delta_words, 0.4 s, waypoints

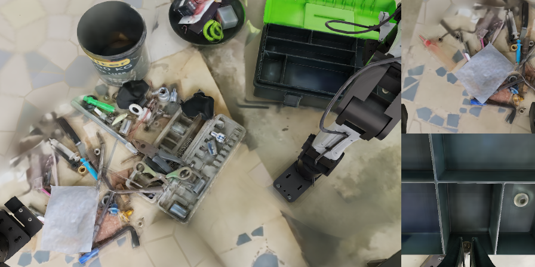R 421 876 463, -1 100 -1, 98 1 -20, 8. L -347 703 64, -31 89 34, 72 -2 69, 98. Camera 1023, 0 94 33, 100 0 0

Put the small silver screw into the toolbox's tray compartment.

R right 2 down 17 near 1 tipaway 0 close 5 L right 0
